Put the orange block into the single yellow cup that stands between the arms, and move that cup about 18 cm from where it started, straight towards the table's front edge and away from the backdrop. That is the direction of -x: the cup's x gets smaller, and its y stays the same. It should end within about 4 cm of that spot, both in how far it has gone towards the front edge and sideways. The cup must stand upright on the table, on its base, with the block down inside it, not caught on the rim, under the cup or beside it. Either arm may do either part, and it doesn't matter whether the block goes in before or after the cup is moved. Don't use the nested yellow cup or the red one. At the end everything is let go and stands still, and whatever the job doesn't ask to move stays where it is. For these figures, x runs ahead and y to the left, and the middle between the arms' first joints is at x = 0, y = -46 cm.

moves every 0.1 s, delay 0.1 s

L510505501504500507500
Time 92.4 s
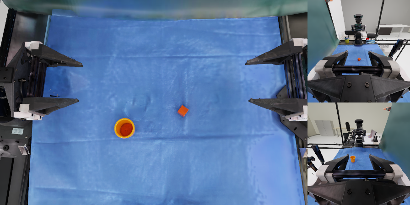C576 R544599285400502500500497600070 L459599285600505499499502400069

L520511501507500515500
L531513502510501519500
L536512502510501519500
L528507502507501512500
L528507502506502512493
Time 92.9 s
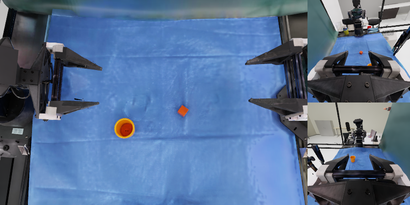C576 R544599285400502500500497600070 L469607285596529500496512401069

L532508502507503514493
L526504502504503510500
L528504502503503511500
L532507503503503513500
L526503501502503510500
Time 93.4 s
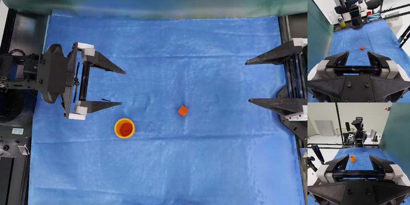C576 R544599285400502500500497600070 L480614286587549499487521403063

L527505501503504511495
L531508501504506513495
L525505501503505510500
L526506502503505511500
L531507502503506513500
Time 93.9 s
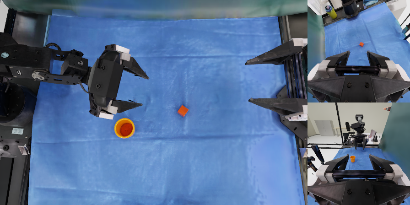C576 R544599285400502500500497600070 L491621286574567496475522406058

L524504500502506510500
L525506502502506510494
L529508502502507512494
L523505502501505509500
L523507501501506510500
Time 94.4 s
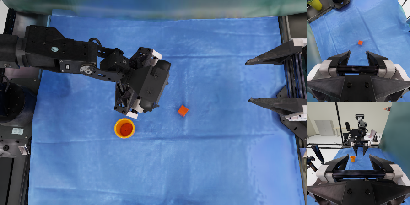C576 R544599285400502500500497600070 L502630287557582492461518410053

L527510502501508512500
L522505502501506508500
L520508502500506509495
L521511501500507511500
L517508501500506508500
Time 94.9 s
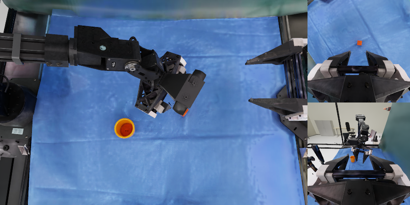C576 R544599285400502500500497600070 L510640287539591487449510415050

L512507501500506508500
L510506502500506507500
L509505501500505507500
L508499502500504504500
L506496501
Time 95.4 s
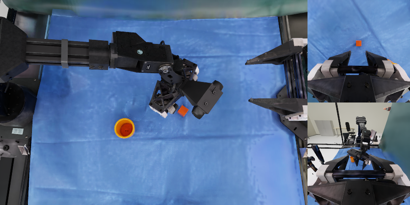C576 R544599285400502500500497600070 L514650287521596484441499420049

L504495501
L504493501
L505493501500500497500
L503495501
L503495501
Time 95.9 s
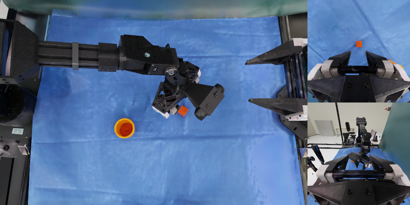C576 R544599285400502500500497600070 L515654287518597484439498421049

L502495499500501498500
L502492501
L501490499
L502487499
L501487500
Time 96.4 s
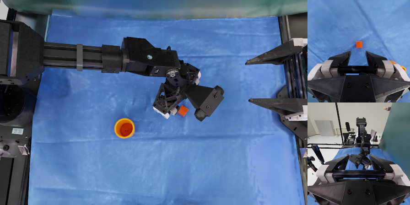C576 R544599285400502500500497600070 L515656287518597484439498421049

L501486499
L502487500
L502486500
L502487499
L502487500
L502485499
L502487499
L501489500
L502487500
L502486500
L502487500
L501488500
L502487500
L501487500
L501487500
L501488500
L501487499
L501487500
L502490501
L501491500
L501491500
L501491501
L501492500
L501491499
L501492499
L501491500
L501491500
L501493499
L502490501
L501492499
L505503494500499499500
L509515490
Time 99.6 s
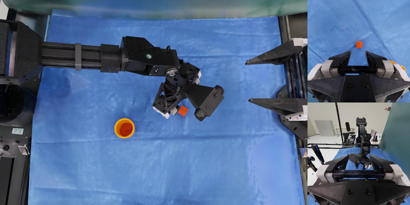C576 R544599285400502500500497600070 L515655287519597484439498421049

L510523488500498499500
L509528486
L507524487
L505521491
L502515492
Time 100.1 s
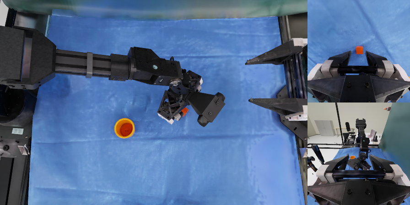C576 R544599285400502500500497600070 L518664285520597484440499420049

L502510493
L501506494500500500466
L500504494499500500466
L499503495499500501479
L499503494499500501492
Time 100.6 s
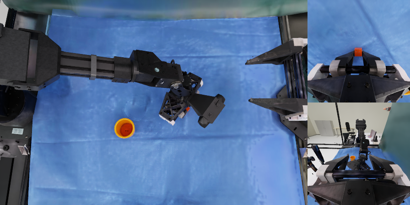C576 R544599285400502500500497600070 L519666285521597484441500419024

L498503495500500501492
L498503496500500501492
L497488494
L496472494
L490455492
L488440489
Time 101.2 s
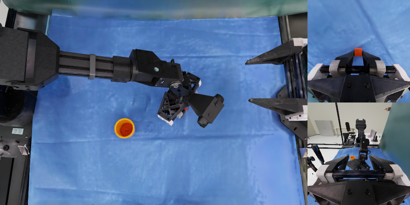C576 R544599285400502500500497600070 L517664285517597484441497419024

L476442485500501497490
L463452479
L458468479
L458478480
L463486483
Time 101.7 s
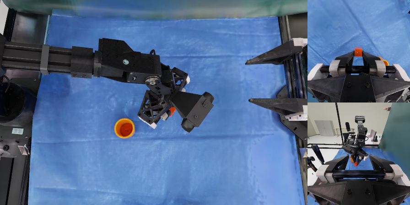C576 R544599285400502500500497600070 L505645279519597484441498419024

L463491483
L462495482
L462498483
L464500483
L468503485
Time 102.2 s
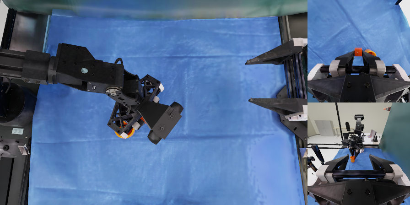C576 R544599285400502500500497600070 L489642273520597484441499419024

L472505487
L476505489
L482504491
L486507493
L489508494
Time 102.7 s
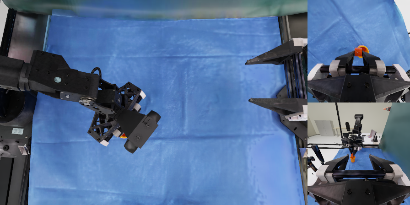C576 R544599285400502500500497600070 L479643269520597484441499419024

L490508494
L492508494
L492508494
L492509493
L492508493
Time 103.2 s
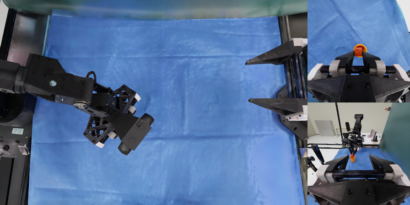C576 R544599285400502500500497600070 L476646268520597484441499419024

R500498500 L494506494
L496504496
L497503496
L498503497
L497503496
L497502496
L497503497
L498502497
L499502497
L497503497
L497503496
L498502496
L497503497
L498502496
L497513496
L496523496
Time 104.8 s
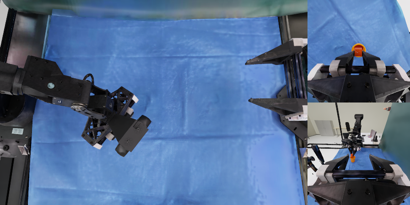C576 R544599285400502500500497600070 L475647268521597484441499419024

L496529496
L496530496
L496522496
L496518497
L496516496
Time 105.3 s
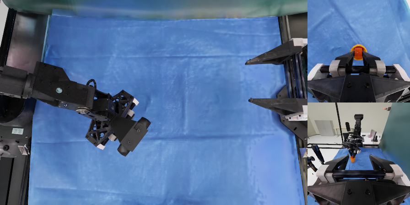C576 R544599285400502500500497600070 L475654268522596484442500419024

L497514496
L496513497
L495510497500501502514
L495509497500501502508
L496507497
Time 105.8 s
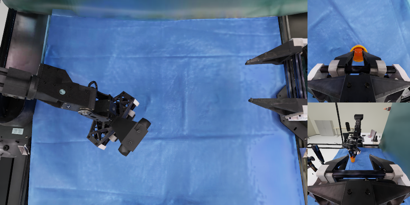C576 R544599285400502500500497600070 L475657268522596484442500419029

L497507498
L496507497
L496507497
L497499497
L499492497
L501489496
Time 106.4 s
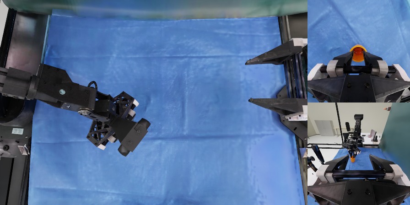C576 R544599285400502500500497600070 L474657268521596484441499419031

L505487496
L504492496501500500539
L503495497500500500539
L503497496500501499526
L503497496500501499507
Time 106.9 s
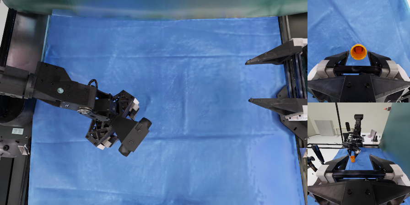C576 R544599285400502500500497600070 L474654268520597484442499419066

L502498496
L502499496
L502498496
L502499496
L502498495
L502499497
L502499496
L502498496
L502499496
L502498496
L501499496
L502498496
L502499496
L502498496
L501499497
L502498498
L502499498
L502499497
L501499497
L502499498
L502499498
L501499497
L501499497
L502499498
L501499497
L502499497
L500500498
L501499498
L502498497
L502499498
L501500497
L502499498
L502499497
L499507499
L497515501
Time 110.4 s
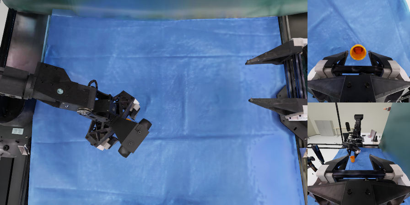C576 R544599285400502500500497600070 L475654267520597484441499419069

L495523501
L493528501
L494526502
L495522501
L496516501
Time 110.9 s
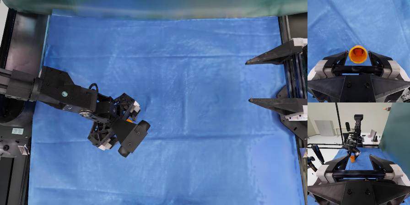C576 R544599285400502500500497600070 L475660267522596484440500420069

L496513502
L495511501500500503477
L495510502500499502477
L495508502500499502486
L495508502500499503492
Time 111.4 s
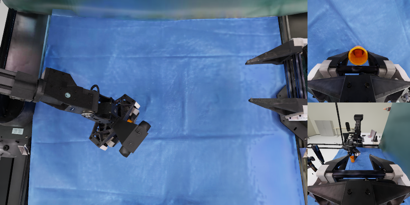C576 R544599285400502500500497600070 L475661267522596484440500420054

L495508502501500503492
L495508502501499503492
L496494498500502502490
L495481495500505502490
L496476482500509502490
L501474471501512500490
L500478465500513500490
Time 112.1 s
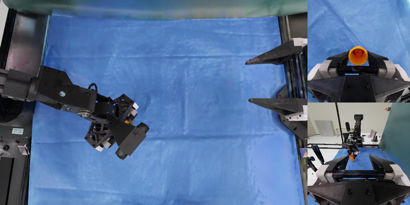C576 R544599285400502500500497600070 L473656265519597483436499423054

L500485461500513500490
L501490459500512499490
L501495459500512500490
L500500457500512501490
L500503457500512501490
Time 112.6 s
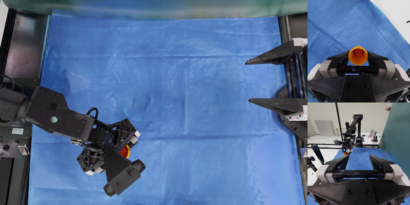C576 R544599285400502500500497600070 L473650248516596479422499437054

L501504459501512500490
L500507459501512501490
L500508464500511501490
L499509468500509501490
L500507474500507500490
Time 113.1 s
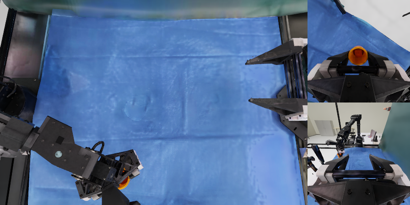C576 R544599285400502500500497600070 L474652232512597477413499451054

L500505480500506500490
L501507484500504500490
L501509488
L501509489
L500508488
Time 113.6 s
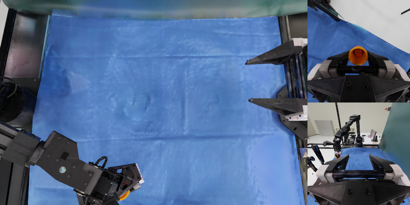C576 R544599285400502500500497600070 L474654226511597477410499456054

L501508489
L500508490500501501490
L501508491
L500506493
L500503494
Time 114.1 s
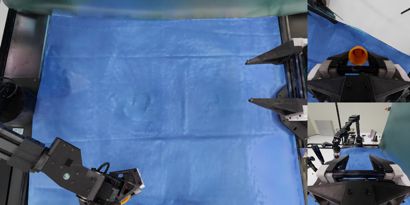C576 R544599285400502500500497600070 L474657223510597477410499457054

L500502495
L500502495
L500502495
L500502496
L501502496
L500501496
L500501496
L500502496
L499502496
L500502496
L500501496
L499501496
L500501496
L500501496
L499501496
L499502496
L500501495
L500501497
L499502496
L500501496
L499502496
L499503497
L499502496
L500501496
L500501496
L499502496
L500501496
L499509497
L497515498
L496518498
L493519499
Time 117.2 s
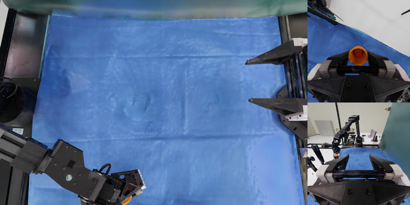C576 R544599285400502500500497600070 L474659222511596476410500457054

L495515499
L494513500
L494511500501501501517
L493510500501501502517
L493509500501501502512
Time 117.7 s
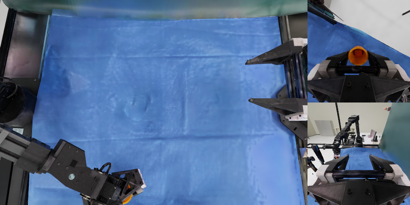C576 R544599285400502500500497600070 L474662222512596476410500456062

L494507500
L494507500
L494507500
L495506500
L495494500
L494481500
L493462502
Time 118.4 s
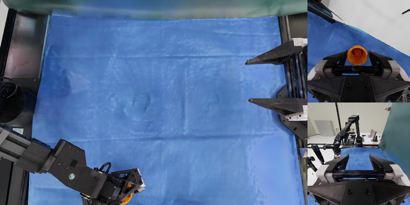C576 R544599285400502500500497600070 L473662223510597476410499457069

L493447504
L487453511
L482465518
L480478521
L486490517
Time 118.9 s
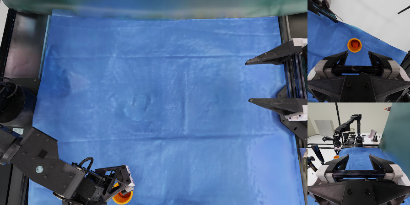C576 R544599285400502500500497600070 L468644226510596476409499458069

L488496516
L487500515
L486501516
L488502514
L490501511
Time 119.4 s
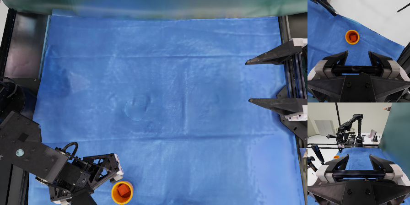C576 R544599285400502500500497600070 L462642232511596476409499458069

L492502510
L493502508
L493502508
L493503508
L493504508
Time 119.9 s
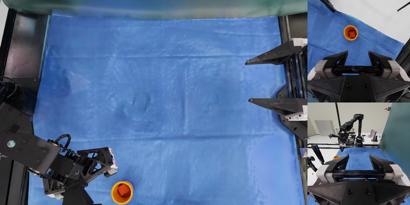C576 R544599285400502500500497600070 L459641235511596476409500458069

L496504505
L497503503
L499504503
L499503503
L498504502
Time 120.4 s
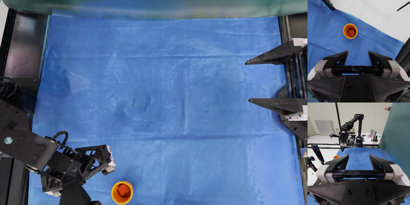C576 R544599285400502500500497600070 L459641236511596476409500458069

L498504503
L498504503
L499503502
L499503502
L499503502
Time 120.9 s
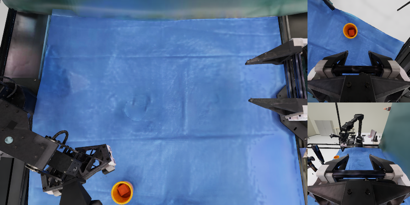C576 R544599285400502500500497600070 L458641237511596476409499458069

L499503502
L499502501
L499502502
L499503501
L499502501
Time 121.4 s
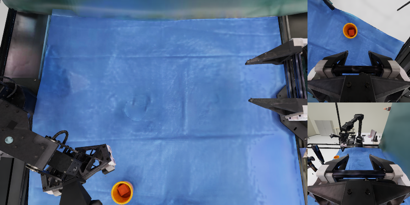C576 R544599285400502500500497600070 L458641237511596476409499458069

L499503501
L499503502
L499502502
L499502502
L500502501
L499502501
L499503501
hold
L499503501
L499503502
L499503501
L499503501
L499503502
L499503501
L500502501
hold
L500502501
hold
L499502501
done
